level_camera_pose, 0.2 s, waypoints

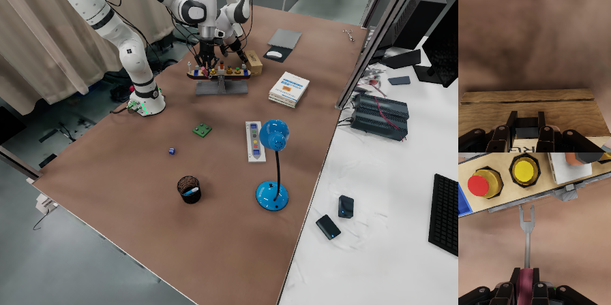R -127 658 1015, -8 96 -28, 97 2 -22, 18. L 102 779 1360, 51 85 15, -21 -4 98, 27. Camera 849, -1 81 59, 100 1 0
R468664504492596472597502478018 L526695590551585515479496598027

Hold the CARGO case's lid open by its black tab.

R468664504492596472597502478000 L526694588551585514479497598000
